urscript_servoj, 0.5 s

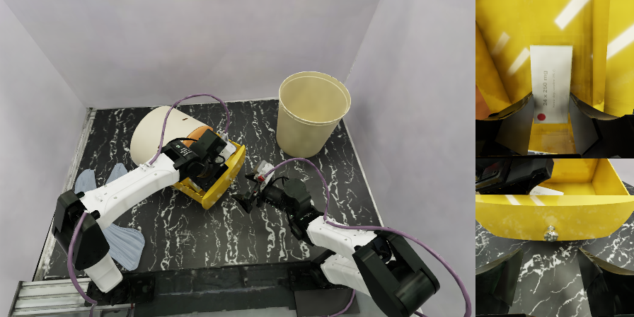R joints 29 70 15 47 -25 -2, 264 -77 135, 58 81 -13, 81 -58 -1, 79. L joints -47 104 89 -53 -13 3, 299 46 136, 42 -12 -90, -69 -69 -23, 48. Camera -85 -47 869, 52 -3 -85, -6 -100 -1
servoj([0.5113, 1.2180, 0.2591, 0.8234, -0.4427, -0.0419]) # right
rq_move(35) # right
servoj([-0.8224, 1.8154, 1.5586, -0.9242, -0.2322, 0.0563]) # left
rq_move(122) # left

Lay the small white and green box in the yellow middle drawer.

rq_move(32) # right
servoj([-0.8179, 1.7775, 1.5470, -0.8678, -0.2622, 0.0683]) # left
rq_move(138) # left
